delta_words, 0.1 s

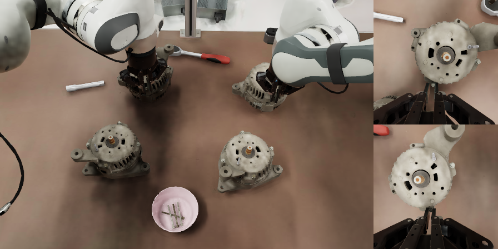R 248 783 589, 1 100 -1, 98 -1 -18, 8. L -120 783 625, -1 100 0, 92 1 39, 14. Camera 911, 0 84 54, 100 0 0

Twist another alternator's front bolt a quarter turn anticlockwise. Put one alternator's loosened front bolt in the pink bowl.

R right 0 ccw 4 close 8 L right 3 near 2 cw 7 open 10
